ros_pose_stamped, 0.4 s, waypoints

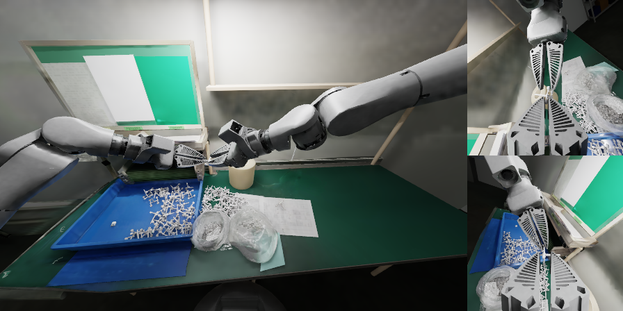R 477 109 368, 44 72 -54, 88 -24 40, 26. L 485 153 360, 47 -71 -52, -75 -1 -66, 7. Base. Camera 53 25 653, 85 0 -53, -1 -100 -1
right_pose: {position: {x: 0.4765, y: 0.1093, z: 0.3678}, orientation: {x: -0.639, y: -0.602, z: -0.462, w: 0.124}}
right_gripper: {position: 0.0261}
left_pose: {position: {x: 0.4855, y: 0.1529, z: 0.3603}, orientation: {x: 0.514, y: -0.704, z: 0.489, w: 0.025}}
left_gripper: {position: 0.0070}
base: {forward: 0.0000, left: 0.0000, turn_left: 0.000}

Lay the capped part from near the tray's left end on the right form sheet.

right_pose: {position: {x: 0.4755, y: 0.1100, z: 0.3652}, orientation: {x: -0.640, y: -0.602, z: -0.461, w: 0.124}}
right_gripper: {position: 0.0267}
left_pose: {position: {x: 0.4853, y: 0.1529, z: 0.3604}, orientation: {x: 0.514, y: -0.704, z: 0.489, w: 0.025}}
left_gripper: {position: 0.0020}
